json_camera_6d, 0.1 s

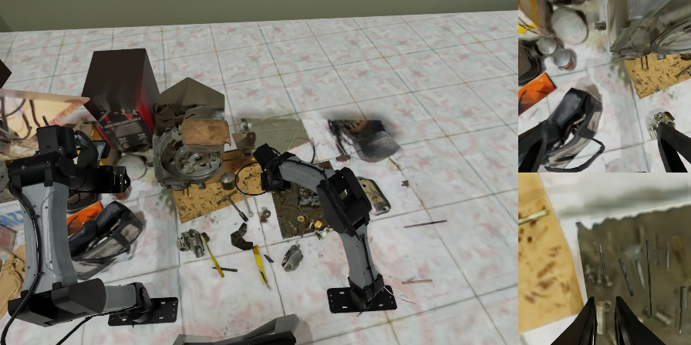R 58 54 1063, 0 29 96, 100 -7 2, 19. L -406 27 756, 1 12 99, 100 -3 -1, 98. Camera 929, -2 -57 -82
{"right": {"position": [0.058, 0.054, 1.063], "rotation": [-0.071, -0.955, 0.287, 0.997, -0.067, 0.022], "gripper": 0.019}, "left": {"position": [-0.406, 0.027, 0.756], "rotation": [-0.028, -0.992, 0.123, 1.000, -0.029, -0.006], "gripper": 0.098}}

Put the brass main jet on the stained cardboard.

{"right": {"position": [0.058, 0.054, 1.063], "rotation": [-0.071, -0.955, 0.287, 0.997, -0.067, 0.022], "gripper": 0.000}, "left": {"position": [-0.406, 0.027, 0.756], "rotation": [-0.028, -0.992, 0.123, 1.000, -0.029, -0.006], "gripper": 0.098}}
